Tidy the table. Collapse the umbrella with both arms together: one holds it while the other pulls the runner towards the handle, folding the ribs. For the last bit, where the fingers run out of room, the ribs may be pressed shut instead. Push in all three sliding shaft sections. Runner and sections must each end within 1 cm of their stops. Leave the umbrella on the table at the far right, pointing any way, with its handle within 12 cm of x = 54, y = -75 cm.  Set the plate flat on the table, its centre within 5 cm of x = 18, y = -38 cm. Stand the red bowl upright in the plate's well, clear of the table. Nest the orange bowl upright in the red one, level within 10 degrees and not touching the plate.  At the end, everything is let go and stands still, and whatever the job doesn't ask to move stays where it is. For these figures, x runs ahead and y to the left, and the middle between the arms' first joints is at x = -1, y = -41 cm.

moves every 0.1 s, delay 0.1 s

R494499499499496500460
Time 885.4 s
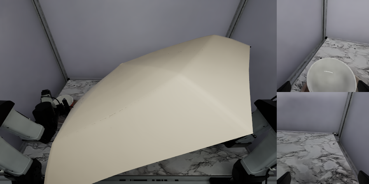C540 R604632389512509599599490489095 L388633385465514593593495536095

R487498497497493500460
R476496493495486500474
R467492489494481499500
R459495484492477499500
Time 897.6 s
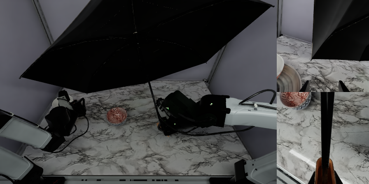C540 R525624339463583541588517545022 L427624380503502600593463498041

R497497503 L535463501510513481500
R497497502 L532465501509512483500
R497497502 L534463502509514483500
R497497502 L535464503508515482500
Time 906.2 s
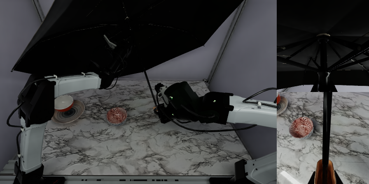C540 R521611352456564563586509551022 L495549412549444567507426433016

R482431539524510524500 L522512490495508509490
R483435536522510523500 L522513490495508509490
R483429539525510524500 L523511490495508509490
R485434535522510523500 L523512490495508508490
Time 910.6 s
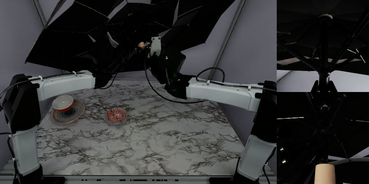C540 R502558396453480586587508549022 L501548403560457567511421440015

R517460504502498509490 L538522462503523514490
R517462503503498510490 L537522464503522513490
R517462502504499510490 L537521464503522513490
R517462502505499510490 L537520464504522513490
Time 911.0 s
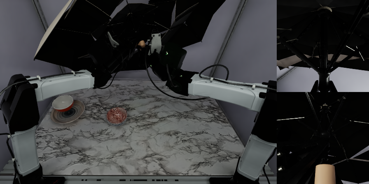C540 R503558397452483586587508549022 L501549402562459567512420441015

R517462502506499511490 L536520464504522512490
R517461502507499511490 L536519464504522512490
R517461502507499511490 L536519464504522512490
R517461502507499511490 L536519464504522512490
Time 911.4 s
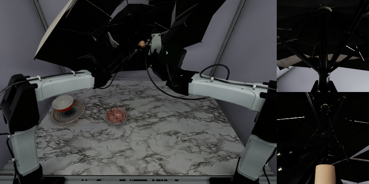C540 R503558397452485586587508549022 L501549403562460567512420441015

R517461502507499511490 L536519464504522512490
R513470500505499508490 L527513474503516509490
R509479499504499505490 L517507484502511506490
R505488498502500503490 L508502493501506503490
R502497497500500500490 L499496502500501500490
R502496497 L500496502500501500526
R502496497 L500496501501501500526
R502495497 L500494500502501500523
R501488496502498504490 L496492503503499499500
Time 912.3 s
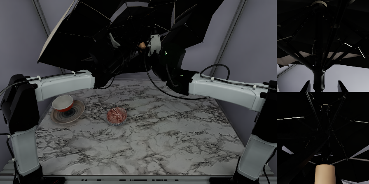C540 R503560398453488588588505547022 L503551402564463567512418443039

R502487496503498506490 L494490503504498499500
R501486495503498506490 L494488502505498498500
R501486495503498506490 L494488502505498498500
R501487495502498506490 L489493499505497497500
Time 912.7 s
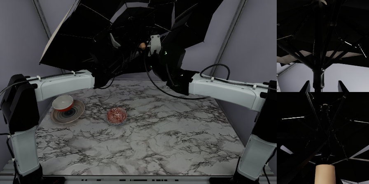C540 R504560398454489588588505547022 L503551402565463567512418444040

R501488496502498506490 L484499497504496497500
R501491497501498505490 L478512491503494495500
R501492497501499504490 L472525484502492495500
R503489498501500505490 L473522486501492496500
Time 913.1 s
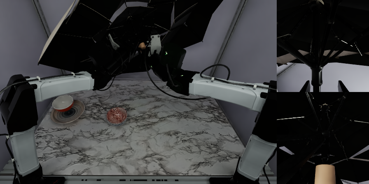C540 R503560397452488587587505549022 L502552400564460566510420441040

R504489499502501504490 L475520482502492495500
R504490499502501504490 L476519478503492495500
R503492500501501502490 L475523477502492495500
R502496500 L473527476501493500500
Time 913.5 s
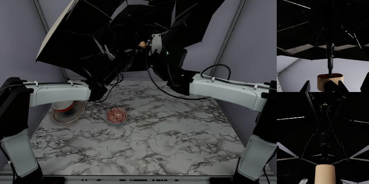C540 R503558397452485586586508550022 L498561393562459566510420441040

L471527477501494504500
L471523481501495505500
R506503505497502498490 L473520485501497511505
R511505508495504497490 L475521489500498517505
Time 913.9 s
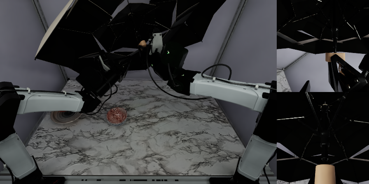C540 R503557396452484586586508550022 L492568385563461567513420441040

R522510515490508495490 L475531492498500524500
R531512520485511494490 L475541496496500528500
R540514525482514493490 L476551500495500531500
R545515527481515492490 L479562502493500534500
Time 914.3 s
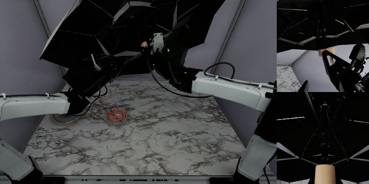C540 R507560399455493589589509546022 L485568380570468564524426438044

R544519525480515491490 L478568503492500535500
R542524524479514490490 L476568503491500535500
R541527524478514489490 L473568502492500535500
R540532525477514489490 L471567502492501535500
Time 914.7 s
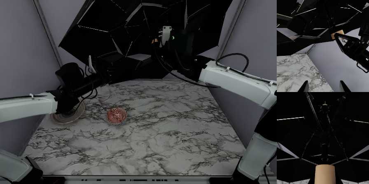C540 R520559406467508594594511533022 L480578379577490563542433439044

R539540527475515488490 L469567501492501535500
R537550529474515486490 L467566501492501534500
R537557529472515485490 L464561500492502534500
R539558527472514485490 L462554500493502533500
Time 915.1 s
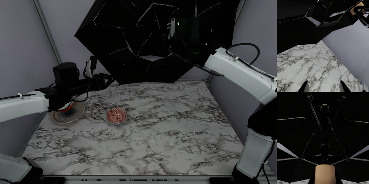C540 R531559413478523595597511520022 L472591379578516561558445440044

R538561524475513486490 L462545500495503530500
R537564521478511488490 L464540499495503528500
R530563517481509489490 L468537497495503524500
R523563516486506491490 L468535497495503524500
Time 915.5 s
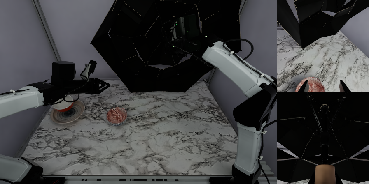C540 R542569420491541591600505508022 L463600380573537558569459440044

R516567516489504493490 L466535498495504524500
R512565515492503494490 L467534499494503522500
R512556513496502497490 L465535499494504523500
R514549511497501498490 L464539498492504523500
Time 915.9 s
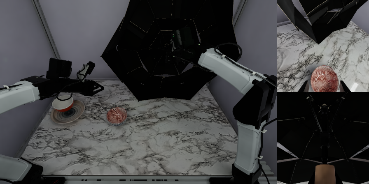C540 R546585425497549587600501503022 L456604380567550555573472437044

R514549510497500498490 L465538498492504522500
R515555511496500497490 L462537498492505523500
R515560510496500496490 L461536497491505524500
R513555507495499496490 L463533497492505522500
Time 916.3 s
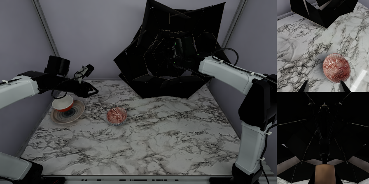C540 R550595427497548588600503502022 L448609380560562550573483434044

R515554505496499496490 L459534497491505523500
R517550504497499497490 L455536496491505525500
R515541504 L458533497491504522500
R518542502 L456534496490505523500
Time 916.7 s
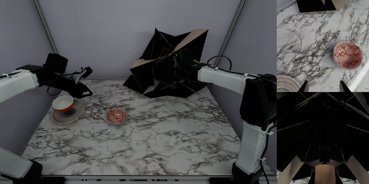C540 R555610428498551586600501502022 L439613381551573545571494430044

R519541502 L454534494490506524500
R517536502 L458532494490505522500
R519540501 L455533493489505523500
R519540502 L453533493488506524500
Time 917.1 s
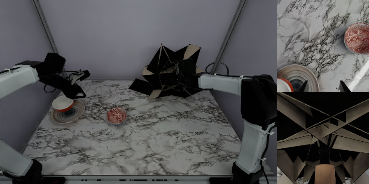C540 R560621428498551586600501502022 L430617382541582540567503426044

R516537502 L456530493489505522500
R517541502500499498490 L451532493488506524500
R517544503501499498490 L448533491487507525500
R513541502 L455528491488506521500
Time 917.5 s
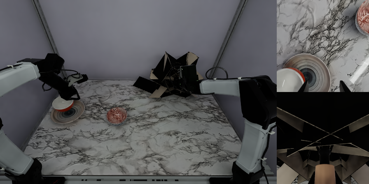C540 R564627428498549587600502502022 L420622383528590534561511421044

R515549502499499497490 L451530490487506522500
R515553502499499497490 L449530489486507524500
R513548501498499497490 L455526490487505521500
R515552500498500497490 L451528490486505522500
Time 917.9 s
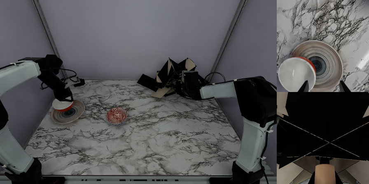C540 R568635429497546589600502502022 L410626385514595528553517417044

R516553499498499497490 L449529488485506523500
R513546499499499497490 L454525488486505521500
R514550497497499497490 L464521487488502516500
R514549497496499497490 L476515485490501511500
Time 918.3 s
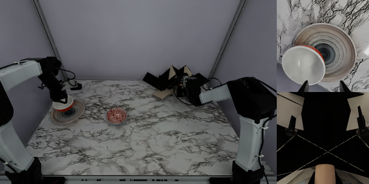C540 R572643429497544590600502502022 L400631386501598522545519413044

R513546497497499497490 L482511485491500507500
R513546497497499497490 L484511485492499506500
R510539496496499497490 L485511485492498505500
R508537494494499496490 L486511485492498505500
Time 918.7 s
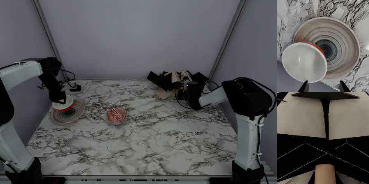C540 R575649430497541591600503502022 L399632386498598521543520412044

R507535492492500496490 L487511486492498504500
R506535491492500496490 L492510488493499503500
R506535491491500496524 L496509491495499502500
R506535491491500496524 L499507494497500501500
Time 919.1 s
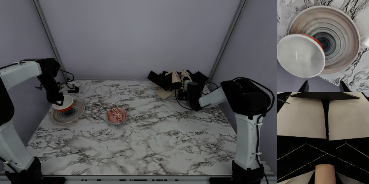C540 R575649431496540592600503503023 L395633383494598516543517412044

R506534490491500496519 L501504497
R505529491492500497500 L502502500
R503519493494500498500 L502500501
R501509496496500499500 L502500501
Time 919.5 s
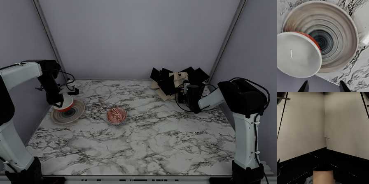C540 R576656430497544590600501502044 L395634382493599514543516411044

R501501483496500499500 L502500501
R501494470496500499500 L502500501
R501491469497500499500 L502500501
R499469472
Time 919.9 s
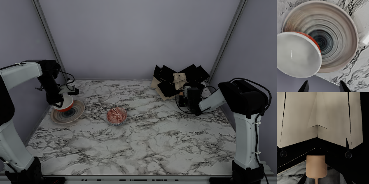C540 R578661423498550587600499503044 L395634382493599514543516411044

R497451478506501502500
R496453476506501502500 L501499502
R496452475505501501500 L501499502
R497454474504501501500 L500499502
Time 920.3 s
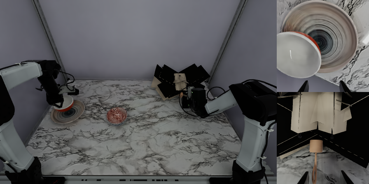C540 R579652415498549587600499503044 L395634382493599514543515411044

R499458473 L500499502
R498466479 L500499502
R498471482
R499479483
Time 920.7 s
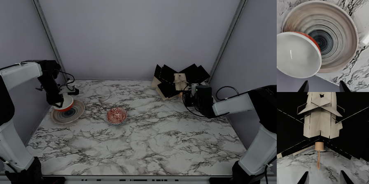C540 R578641408497546589600499504044 L395634382493599514543516411044

R499481482
R499478484
R499479487501503502500
R499483489501503502500
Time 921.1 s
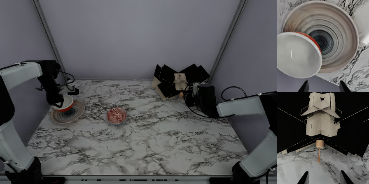C540 R578636404497547588600498504044 L395634382493599514543516411044

R499486490
R499487491
R499485491
R499484491
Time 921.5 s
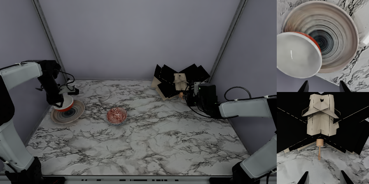C540 R578634402498548588600498504044 L395634382493599514543516411044

R499486493
R499488495
R499491496
R499491497
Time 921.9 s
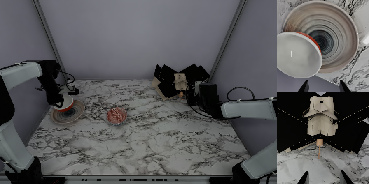C540 R579633401498548588600498503044 L395634382493599514543516411044

R498491497
R498490498502502502500
R498490498
R500493499
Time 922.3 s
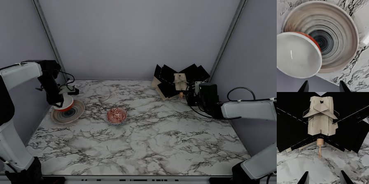C540 R578632400498547588600499503044 L395634382493599514543516411044

R501496500
hold
hold
hold
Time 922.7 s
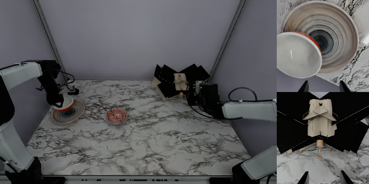C540 R578631400499547588600500501044 L395634382493599514543516411044

hold
L499514505
L498528509
L497530509
L497540506
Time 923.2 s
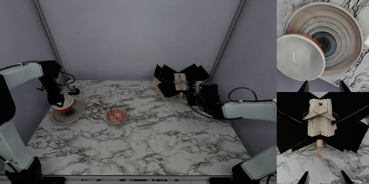C540 R578631400499547588600500501044 L395637384493599515543517412044

L497543506
L496536504
R499499501 L497525502
L497512501
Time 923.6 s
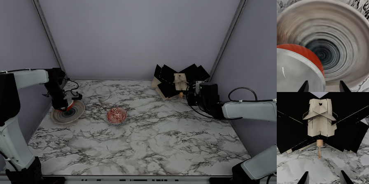C540 R578631400499547588600500501044 L395648386493599514543515411044

L497505499
L497505496
L497505494
L497506494
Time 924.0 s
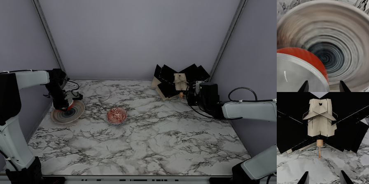C540 R578631400499547588600500501044 L395649388493598516543517412044

L497505494
L498502496
L500500498499500500460
L500499499500500500460
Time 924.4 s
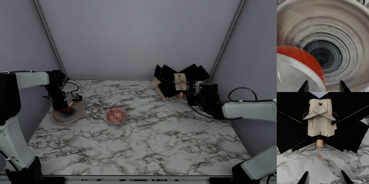C540 R578631400499547588600500501044 L394650386493599514544516411036

L501499500500500500472
L501499499500500500494
L501499499500500500494
L501499499500500500494
L501489499
L501478499
L507460497500502500494
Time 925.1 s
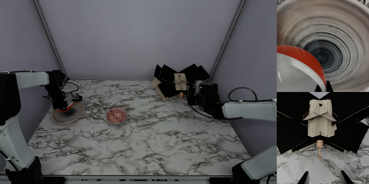C540 R578630400499546589600500501044 L394650386492599514543516411007

L514442497501504500494
L527445497503509500494
L539455492504513499494
L545470486503515499494
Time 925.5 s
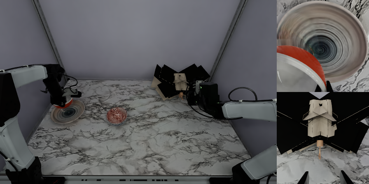C540 R578630400499546589600500501044 L397640385493599512541514410007

L547481484502516499494
L545486484502515500494
L543489484502514500494
L545488486502515499494
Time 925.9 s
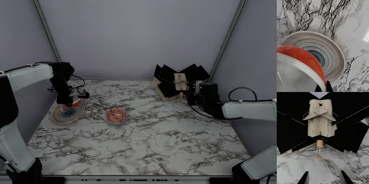C540 R578631400499547588600500501044 L411636380495599513526514404007

L545487487503515499494
L543486488503514499494
L544482487503514499494
L544479487503514499494
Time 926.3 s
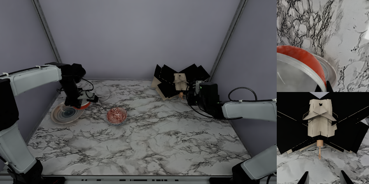C540 R578631400499547588600500501044 L424635376497599513510513401007

L542475488503513498494
L544471491504514498494
L545470493505514497494
L544473493504513498494
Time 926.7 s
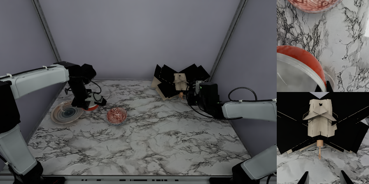C540 R578631400499547588600500501044 L436632372499599513495513401007

L545483491503514498494
L545492491501514499494
L543500491500513499494
L534500495500510499494
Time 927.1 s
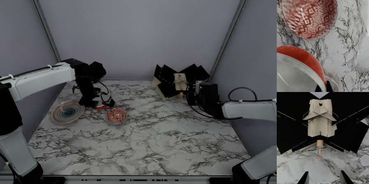C540 R578631400499547588600500501044 L449628368502599514481515403007

L530499498502509498494
L527496500503508498494
L527495501503508498494
L527496502503507497494
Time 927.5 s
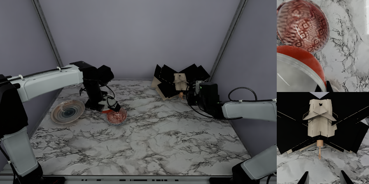C540 R578631400499547588600500501044 L455630365502599512473512404007

L524496503503506497494
L521496503503505497494
L521495504504505497494
L522494504504505497494
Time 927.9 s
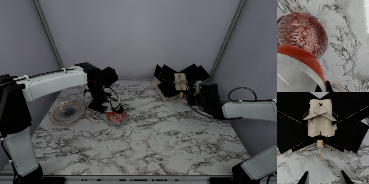C540 R578631400499547588600500501044 L459631364502599511468511406007

L522494504504505497494
L521494505504505496494
L518494505504504496494
L515493506504503496494
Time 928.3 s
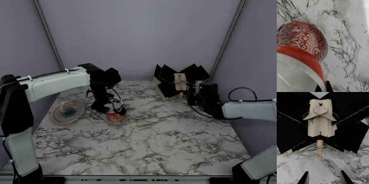C540 R578631400499547588600500501044 L462632364502599511465511407007

L514493506504502497494
L513493506503502497494
L513493506503502497494
L513493506503502497494
L511494504503501497494
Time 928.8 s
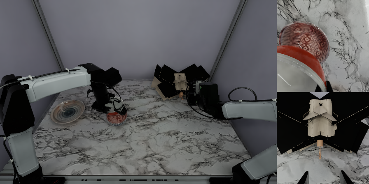C540 R578631400499547588600500501044 L463631364503599512465513407007

L507497502502501498494
L504499502
L501499502
hold
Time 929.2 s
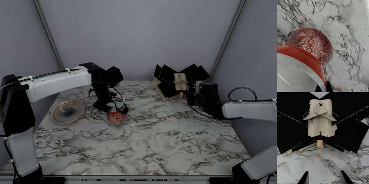C540 R578631400499547588600500501044 L465630365505599514463515408007

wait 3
L502512497501500501494
L505525495502500503494
L505536494502500503494
L502542493501499504494
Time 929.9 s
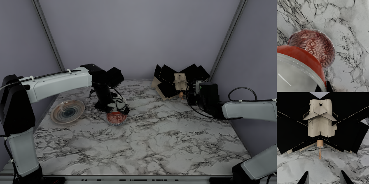C540 R578631400499547589600500501044 L467633365506599515462516409007

L499540498501498503494
L497536503502497502494
L496532504503497502494
L496529503503497502494
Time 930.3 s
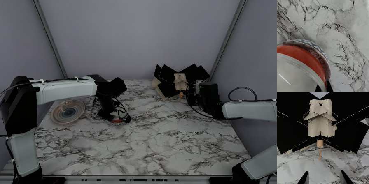C540 R578631400499547589600500501044 L468643363505599514461515409007

L496522502502497502494
L496515501501497502494
L495513499500497503494
L493513497499497503494
